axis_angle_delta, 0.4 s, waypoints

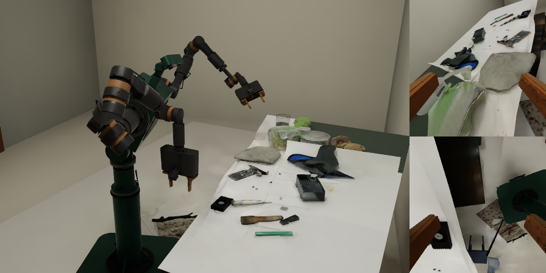R 359 -401 119, 0 1 -100, -94 35 0, 72. L 630 408 226, 40 -84 -36, -88 -24 -40, 72. Base. Head -14 62. Camera 628 -1758 820, -12 93 -34, 99 13 0

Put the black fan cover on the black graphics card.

right position: 0.0 0.0 0.0; rotation: 0.95 -0.15 0.27 0.1
left position: 0.0 0.0 0.0; rotation: -0.74 0.54 0.40 0.1
base: 1.9 -0.3 0.4
head: 0.1 -0.1
